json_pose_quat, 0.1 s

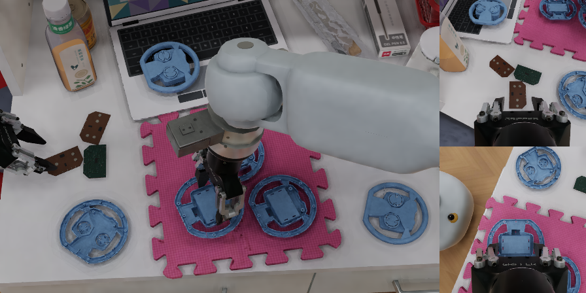R 513 18 59, -5 17 -98, 96 30 0, 63. L 642 265 44, 16 -48 -86, -94 -33 0, 51. Camera 86 59 1007, 48 -6 -87, -13 -99 0
{"right": {"position": [0.513, 0.018, 0.059], "rotation": [0.070, -0.591, -0.802, -0.054], "gripper": 0.063}, "left": {"position": [0.642, 0.265, 0.044], "rotation": [0.152, 0.787, -0.560, 0.212], "gripper": 0.051}}

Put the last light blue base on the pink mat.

{"right": {"position": [0.511, 0.025, 0.060], "rotation": [0.071, -0.590, -0.802, -0.055], "gripper": 0.053}, "left": {"position": [0.640, 0.267, 0.041], "rotation": [0.154, 0.786, -0.560, 0.211], "gripper": 0.050}}
